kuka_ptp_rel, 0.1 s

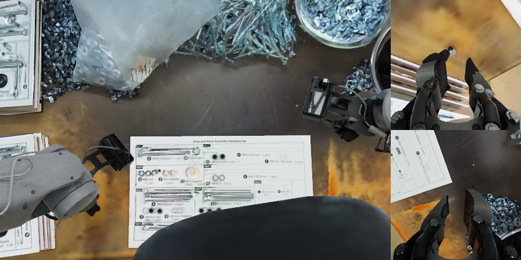R joints 39 -21 -63 -115 -19 -17 29, 347 -252 142, 18 38 -91, 91 -42 0, 20. L joints -1 -41 39 -114 15 15 -53, 258 240 50, -4 6 -100, -83 -56 -1, 20. Camera 190 25 1047, 18 -2 -98, -12 -99 0

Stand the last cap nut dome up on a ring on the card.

R: GRIP(18.9)
L: PTP_REL {A1 0.56, A2 -2.33, A3 -0.96, A4 2.96, A5 -3.08, A6 0.76, A7 -2.81}
L: GRIP(19.3)
